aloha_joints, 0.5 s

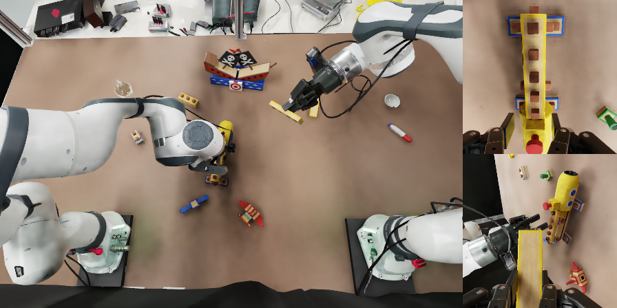R joints 3 8 17 -125 61 102 -29, 382 -154 289, -45 77 -46, 1 -51 -86, 31. L joints -64 9 6 -138 25 154 110, 303 85 132, 25 -4 -97, 16 99 0, 49. Camera 10 0 946, 31 4 -95, 1 -100 -4
[-1.116, 0.149, 0.103, -2.408, 0.434, 2.695, 1.912, 0.56, 0.059, 0.135, 0.295, -2.178, 1.071, 1.781, -0.507, 0.35]

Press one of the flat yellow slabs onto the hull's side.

[-1.117, 0.267, 0.137, -2.378, 0.479, 2.787, 1.878, 0.56, 0.059, 0.135, 0.295, -2.178, 1.074, 1.782, -0.507, 0.00]
